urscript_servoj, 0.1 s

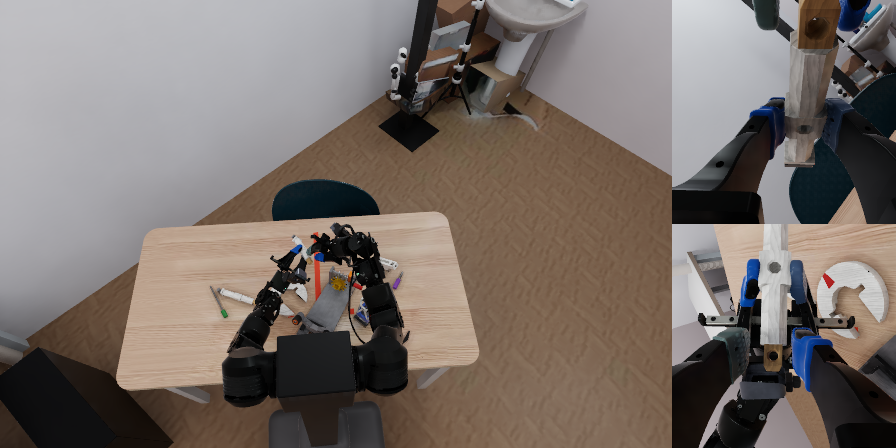R joints 47 14 -19 68 70 -28 -73, 379 -2 236, 14 77 -62, -16 -60 -78, 30. L joints -34 -11 38 36 15 24 -53, 415 35 198, 76 -58 29, -17 -61 -77, 24. Camera -162 -38 1334, 50 -3 -86, -8 -100 -1
servoj([0.8180, 0.2366, -0.3370, 1.1905, 1.2266, -0.4899, -1.2724]) # right
rq_move(176) # right
servoj([-0.5888, -0.1841, 0.6679, 0.6263, 0.2603, 0.4115, -0.9247]) # left
rq_move(191) # left

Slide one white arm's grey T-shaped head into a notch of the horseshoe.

servoj([-0.5929, -0.1824, 0.6653, 0.5977, 0.2645, 0.4225, -0.9053]) # left
rq_move(255) # left
